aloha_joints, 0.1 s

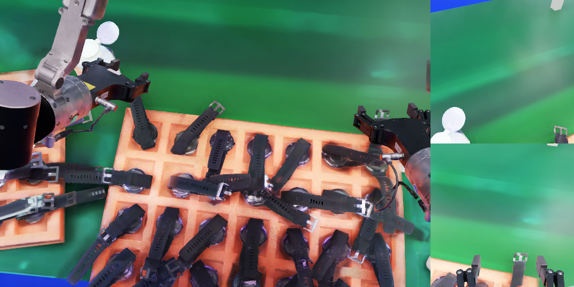R joints -8 19 -1 -125 25 61 -8, 461 -236 153, 80 10 -59, 13 -99 2, 71. L joints -12 31 14 -115 -47 68 13, 493 169 162, 68 -28 -68, -38 -92 0, 46. Camera 155 7 769, 36 2 -93, 8 -100 0
[-0.202, 0.537, 0.238, -2.015, -0.818, 1.189, 0.234, 0.65, -0.132, 0.331, -0.011, -2.188, 0.430, 1.072, -0.137, 1.00]

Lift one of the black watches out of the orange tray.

[-0.229, 0.560, 0.311, -2.045, -0.955, 1.188, 0.383, 0.63, -0.132, 0.331, -0.011, -2.188, 0.430, 1.072, -0.137, 1.00]
